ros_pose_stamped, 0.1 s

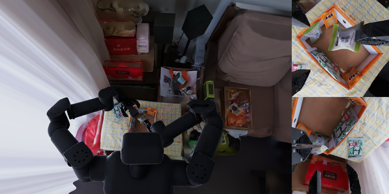R 287 -3 206, 56 39 -73, 65 34 68, 6. L 355 87 181, -13 -23 -96, -66 74 -9, 87. Camera 38 -21 1417, 33 2 -94, 7 -100 0
right_pose: {position: {x: 0.2873, y: -0.0031, z: 0.2061}, orientation: {x: 0.467, y: 0.804, z: 0.334, w: 0.154}}
right_gripper: {position: 0.0057}
left_pose: {position: {x: 0.3548, y: 0.0871, z: 0.1814}, orientation: {x: 0.347, y: -0.928, z: 0.088, w: 0.102}}
left_gripper: {position: 0.0872}

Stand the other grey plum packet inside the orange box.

right_pose: {position: {x: 0.2680, y: -0.0077, z: 0.2032}, orientation: {x: 0.561, y: 0.787, z: 0.234, w: 0.102}}
right_gripper: {position: 0.0000}
left_pose: {position: {x: 0.3542, y: 0.1205, z: 0.1470}, orientation: {x: 0.323, y: -0.944, z: 0.056, w: 0.040}}
left_gripper: {position: 0.0935}
